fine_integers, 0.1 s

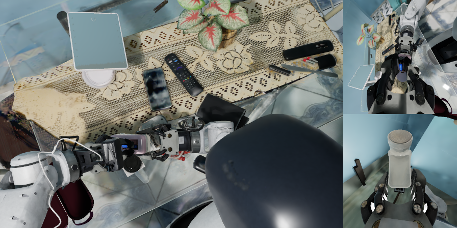R 382 94 218, 40 91 12, -83 41 -37, 59. L 364 124 304, -5 -89 -46, -87 27 -42, 12. Camera 116 134 1200, 29 -16 -94, -49 -87 0
38192,9366,21838,-10298,10695,6339,5884,36377,12441,30445,11227,-20032,11763,1242

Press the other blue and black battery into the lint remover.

38180,9355,21852,-10288,10710,6334,1848,36376,11849,30015,10961,-20083,11659,0
